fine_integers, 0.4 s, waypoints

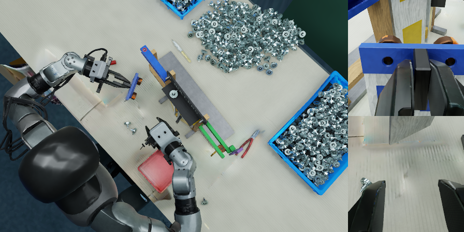R 235 -5 147, 9 88 -47, 99 -11 -1, 37. L 260 145 157, 44 -85 -28, -90 -44 -6, 10. Camera 201 -133 1013, 11 12 -99, 72 -69 0
23540,-485,14693,-16564,-14810,-9896,3718,25961,14483,15709,17798,-11741,13842,994

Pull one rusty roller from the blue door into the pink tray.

23266,-208,14777,-16435,-14903,-9855,3800,23610,10146,15473,16240,-13581,11905,0
